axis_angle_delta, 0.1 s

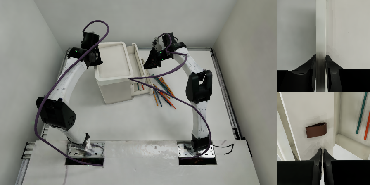R 439 -21 191, 9 82 -57, 9 -57 -81, 0. L 415 254 262, 69 18 -70, 25 -97 0, 15. Camera -175 12 950, 50 0 -87, 1 -100 0

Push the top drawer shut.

right position: -0.9 3.5 1.5; rotation: 0.18 -0.96 -0.21 2.6
left position: 0.1 0.0 -0.7; rotation: -0.17 0.97 0.19 1.3; gripper: 0.0
